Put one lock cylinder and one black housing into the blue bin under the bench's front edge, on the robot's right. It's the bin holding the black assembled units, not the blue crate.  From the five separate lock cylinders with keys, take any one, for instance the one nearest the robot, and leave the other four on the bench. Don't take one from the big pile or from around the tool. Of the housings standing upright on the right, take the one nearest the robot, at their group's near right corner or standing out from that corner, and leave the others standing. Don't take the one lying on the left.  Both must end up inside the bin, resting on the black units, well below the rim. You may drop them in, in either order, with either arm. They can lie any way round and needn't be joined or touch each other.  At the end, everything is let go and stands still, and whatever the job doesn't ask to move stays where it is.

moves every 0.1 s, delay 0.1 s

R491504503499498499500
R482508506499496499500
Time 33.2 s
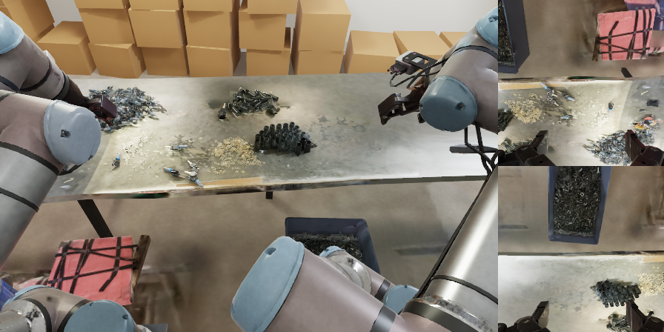C546 R587618403494589546400498492088 L410613394501587549400502498088

R459517513497492498500
R439526519496488497500
R421533524494485496492
R409538528494482495492
R403541530493481494489
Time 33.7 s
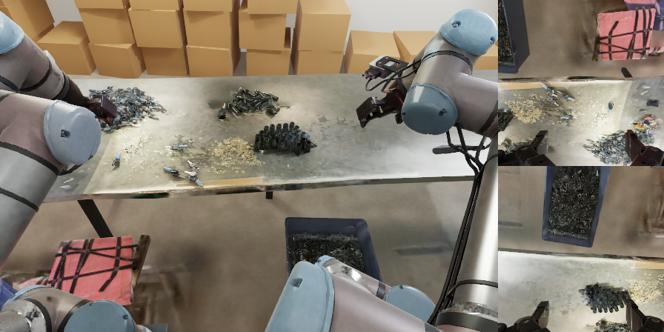C546 R572624408492591541402500481088 L410613394501587549400502498088

R399542530493480494489
R397543531493480494489
R396543531493480494494
R396542531494480494492
R396542531494480494494
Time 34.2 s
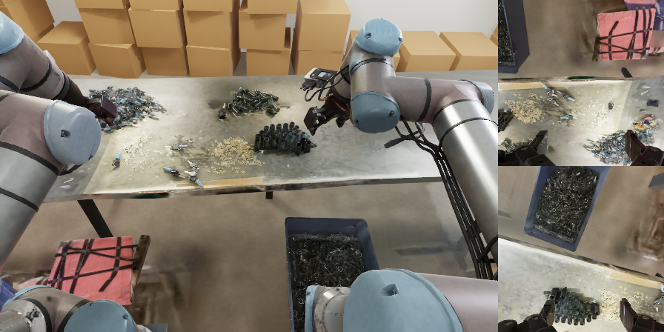C546 R539638419490594531409504459074 L410613394501587549400502498088

R396542531494480494492
R396543531493480494494
R396543531493480494491
R396543531493480494493
R396543531493480494491
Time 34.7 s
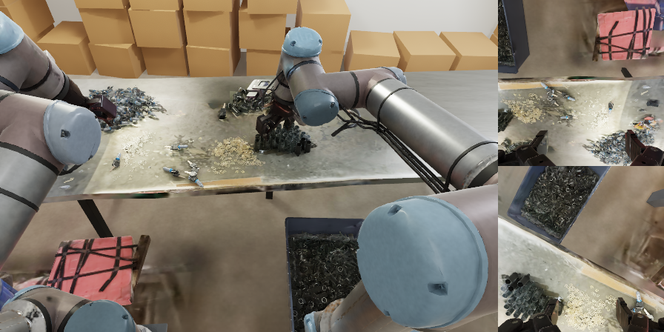C546 R508651429490597522420505441066 L410613394501587549400502498088

R396543531493480494493
R396544531493480494491
R396544530493479494494
R397545530493479494492
R397546530493479494493
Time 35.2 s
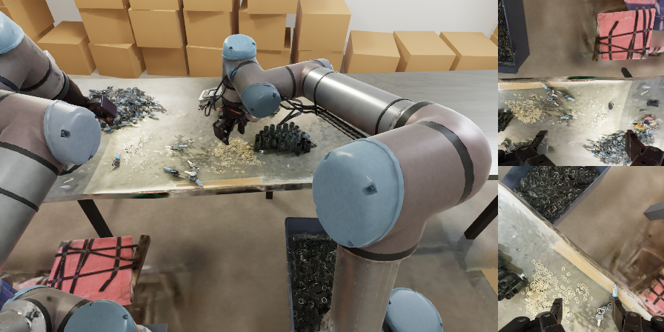C546 R480662437492599514433505426059 L410613394501587549400502498088

R398548530493479494492
R399550529493480494494
R401553529493480494491
R402555528493480494493
R408559527494481494493
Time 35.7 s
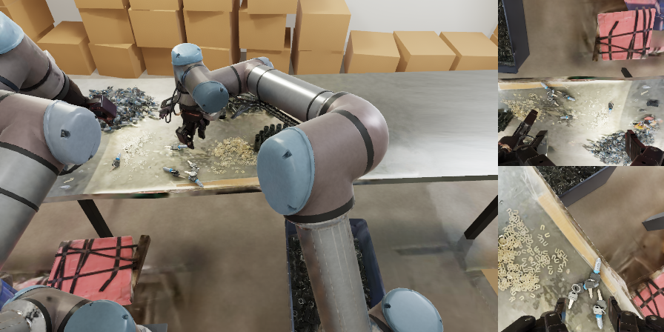C546 R447678448496600505452502412050 L410613394501587549400502498088

R413562525494483495494
R429561520496488496500
R443560515497492497500
R462551510498495498500
R477541506
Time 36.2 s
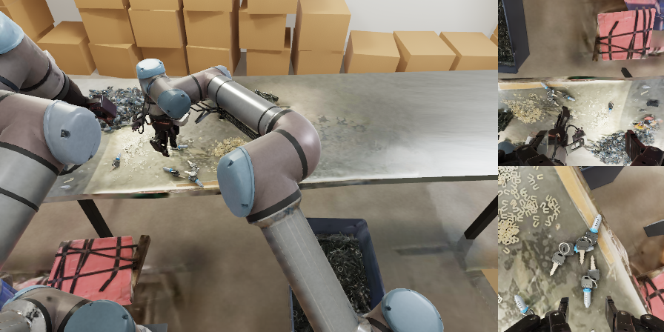C546 R427694454500600500462500407045 L410613394501587549400502498088

R487528503
R493518501
R496510500
R498505500
R499503500
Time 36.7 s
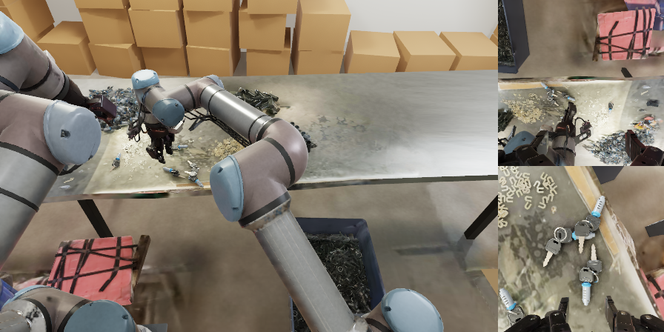C546 R424701454500600500464500407045 L410613394501587549400502498088

R499502500
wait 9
R500503500
R499506500
R499516500500498500491
R499526500500497500491
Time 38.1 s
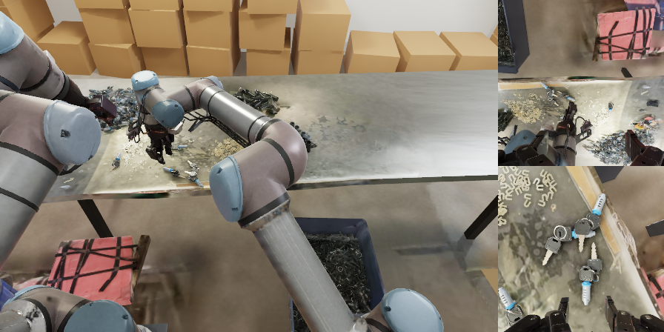C546 R424702455500600500464500407045 L410613394501587549400502498088

R499532500500497500491
R499535499
R500533499500498500495
R500530499
R500523499
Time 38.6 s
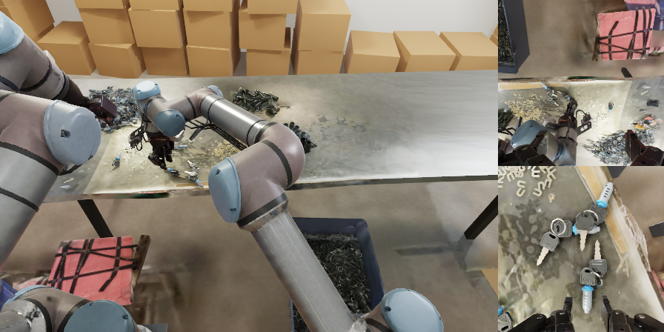C546 R423712455500600500467500406036 L410613394501587549400502498088

R501517499
R501511499
R501508499
R501505499500500500464
R501503499500500500464
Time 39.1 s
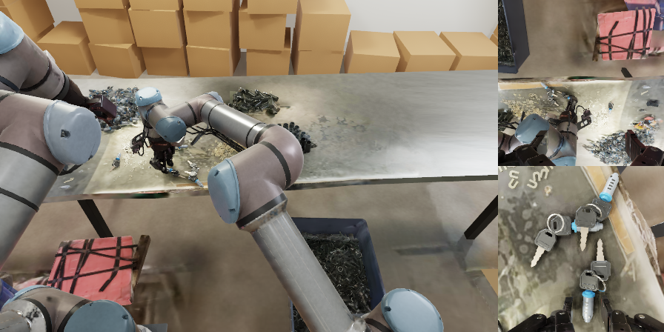C546 R423715455500600500467500406036 L410613394501587549400502498088

R501502500500500500464
hold
R500500500500500500471
R500500500500500500480
R500500500500500500480
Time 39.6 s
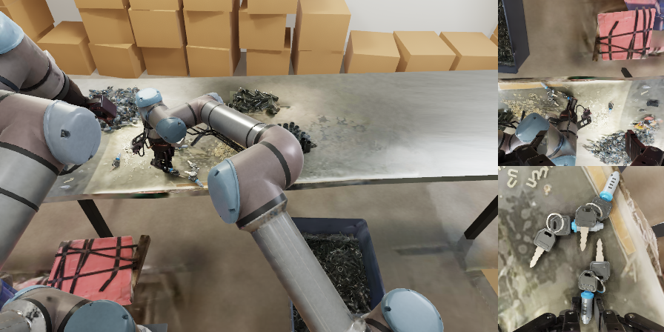C546 R423715455500600500467500406020 L410613394501587549400502498088

R500500500500500500480
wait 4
R500488500
R500476500
R501459499
R501443500
R500443500
R500450500
R500465500
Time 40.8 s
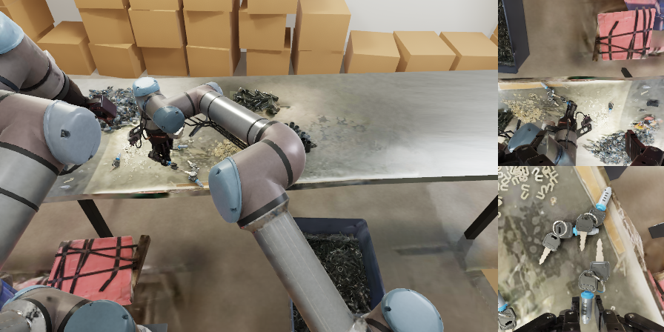C546 R423702455500600500467500406020 L410613394501587549400502498088

R500477500
R500486500
R500491500
R500494500
R500497500
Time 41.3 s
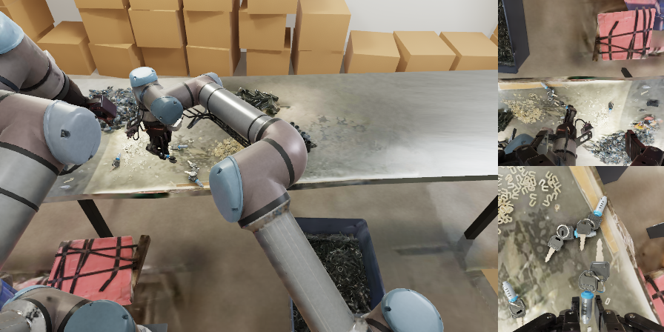C546 R423697455500600500467500406020 L410613394501587549400502498088

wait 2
R500502500
R500502500
R500502500
R501502500
R501502499
hold
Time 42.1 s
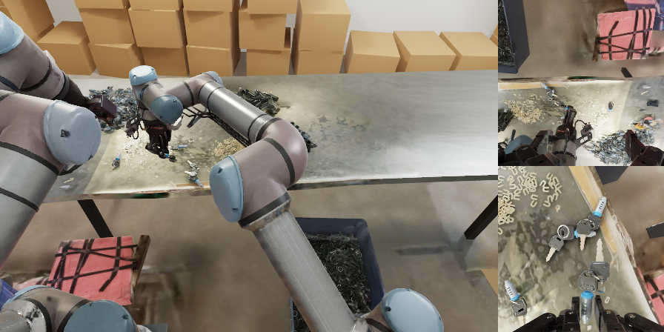C546 R424697454500600500467500406020 L410613394501587549400502498088

hold
hold
hold
R510499500500502500490
R521499499
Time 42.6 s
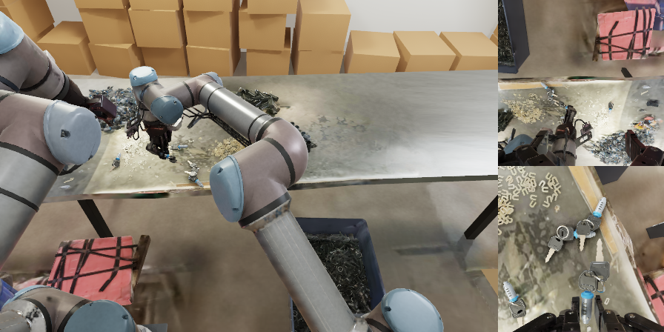C546 R424697454500600500467500406020 L410613394501587549400502498088

R547499498500506500490
R571499497500509500490
R591499496500511500490
R604499494500513500490
R612499493500514500490
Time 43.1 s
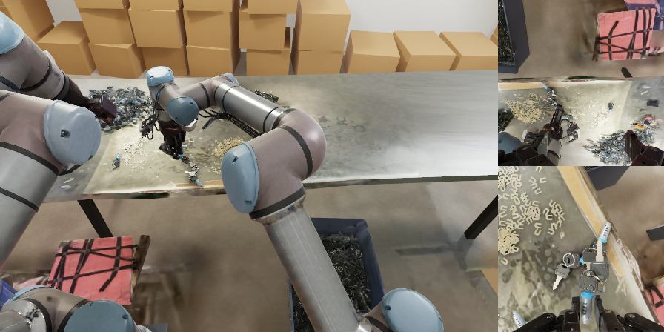C546 R445697453500600500459500409020 L410613394501587549400502498088

R615499492500514500490
R617499492500514500490
R617500492500514500490
R617500491499514500490
R617500490499514500490
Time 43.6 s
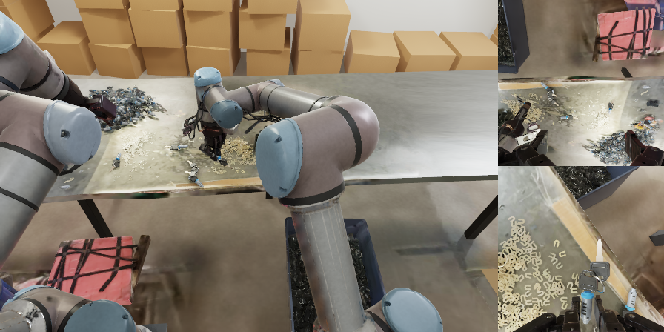C546 R480697451500600500446500416020 L410613394501587549400502498088

R617500487500515500490
R616500484500515500490
R616500480500515500490
R615500477500514500490
R613500471500514500490
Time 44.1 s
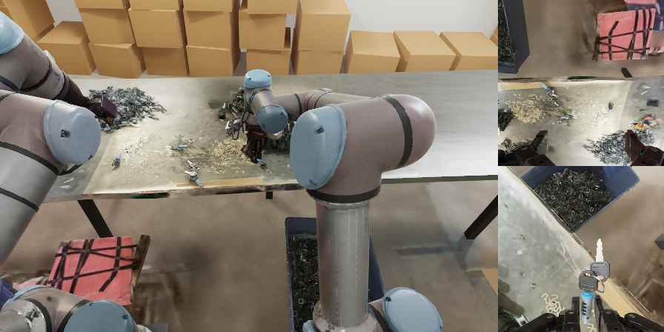C546 R512696447500600500434500424020 L410613394501587549400502498088

R612501466500514500490
R608501457500514500490
R605502449500514500490
R596503437500514500490
R589504428500514500490
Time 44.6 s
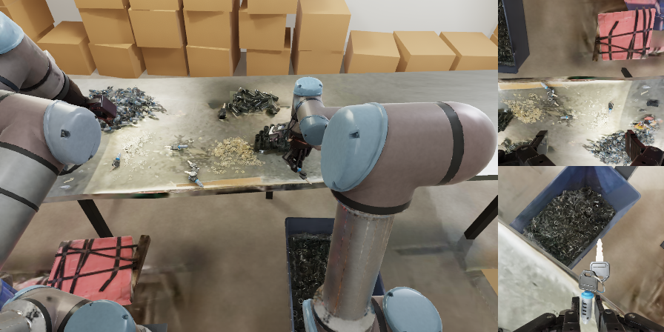C546 R545696435500600500424500435020 L410613394501587549400502498088

R580513420500514500490
R573523415500514500490
R563544422500514500490
R555562429500514500490
R543581445500513500490
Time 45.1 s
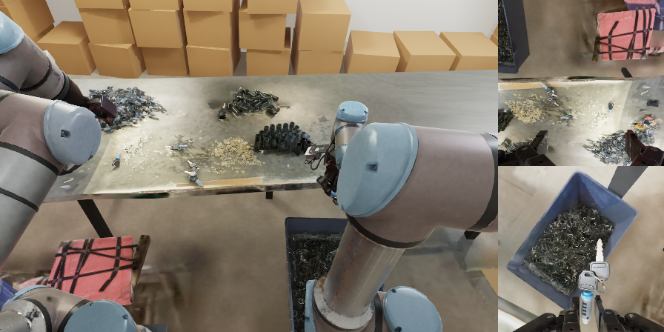C546 R569706410500600500415500448020 L410613394501587549400502498088

R534594458501511500490
R525605473502508500490
R518610484503505500490
R511613494504503500490
R507615500505501500490
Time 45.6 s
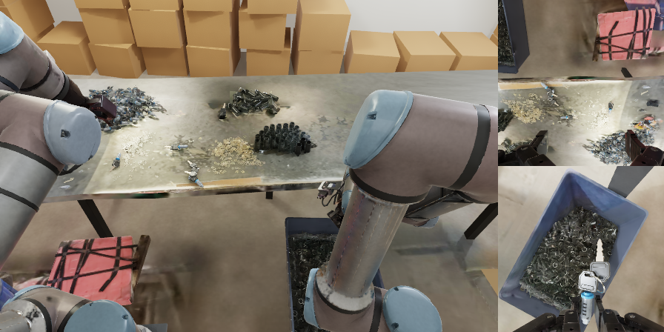C546 R577737402500600503411502455020 L410613394501587549400502498088

R503616505505501500490
R502617507505500500490
R500617508505500500490
R500618509506500500490
R500618509506500500490
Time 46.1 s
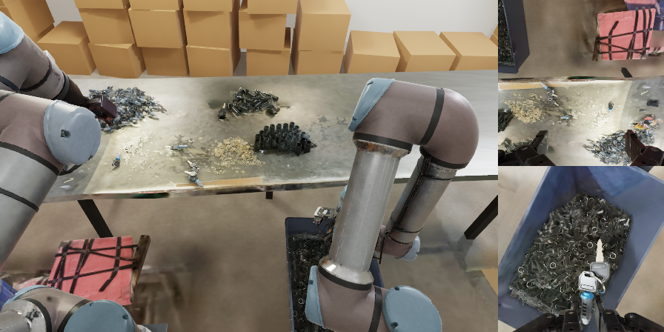C546 R578771405501600509411505455020 L410613394501587549400502498088

R500619509506500500490
R500616509506500500490
R500614509505500500490
R500602508505500500490
R500590507504500500490
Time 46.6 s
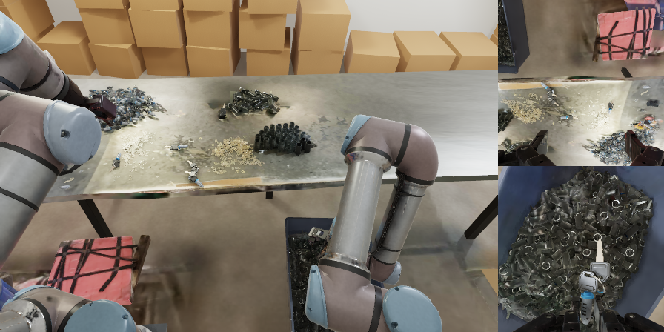C546 R578802409501599514411507456020 L410613394501587549400502498088

R499569504
R499552503
R499534501501500500540
R499521500501500500540
R499512499500500500540
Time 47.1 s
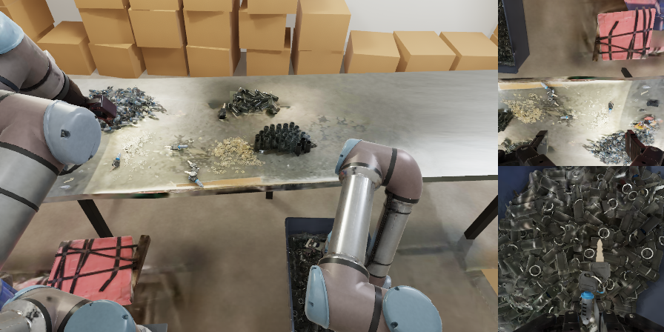C546 R578819410501599517411509456020 L410613394501587549400502498088

R499507499500500500540
R499504499500500500540
R499503499500500500524
R500503499500500500509
R500502499
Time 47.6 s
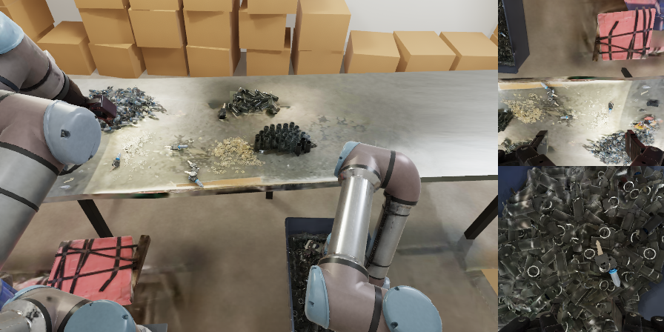C546 R578820410501598518411509456061 L410613394501587549400502498088

R500502499
R500502499
R500502499
R500502499
R500502499
R500502498
R500502499
R500501499
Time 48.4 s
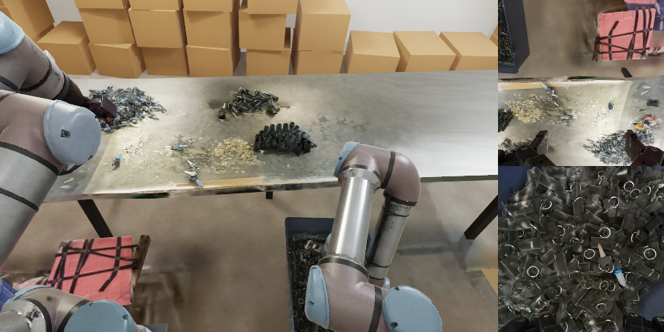C546 R578821410501598517411509456062 L410613394501587549400502498088

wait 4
R499489500500501500500
R499479500499502500500
R498452500499504501500
R498429500498506501500
R497409500498507501500
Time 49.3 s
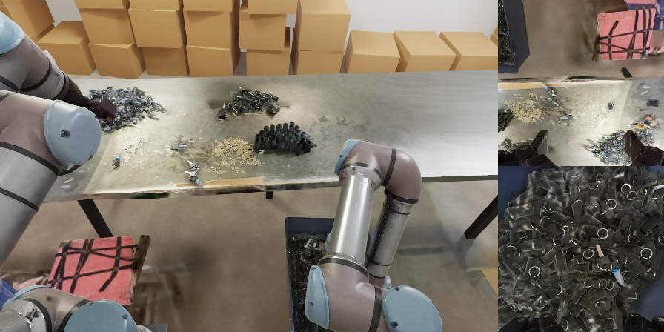C546 R578814410501599517410508458062 L410613394501587549400502498088

R497396499497509501500
R497388498497509501500
R496385498497509501500
R496383497497509501500
R496383497497510501500
